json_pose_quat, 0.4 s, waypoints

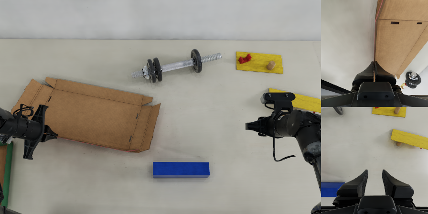R 308 -327 140, 32 0 -95, 2 -100 0, 39. L 287 346 73, 14 -35 -93, 96 -18 21, 3. Camera 11 0 909, 42 0 -91, 2 -100 1
{"right": {"position": [0.308, -0.327, 0.140], "rotation": [0.000, -0.986, -0.010, -0.164], "gripper": 0.039}, "left": {"position": [0.287, 0.346, 0.073], "rotation": [0.182, 0.767, 0.613, -0.055], "gripper": 0.003}}

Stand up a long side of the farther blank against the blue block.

{"right": {"rotation": [-0.001, -0.986, -0.011, -0.167], "gripper": 0.040}, "left": {"position": [0.274, 0.271, 0.072], "rotation": [0.147, 0.738, 0.654, -0.078], "gripper": 0.000}}
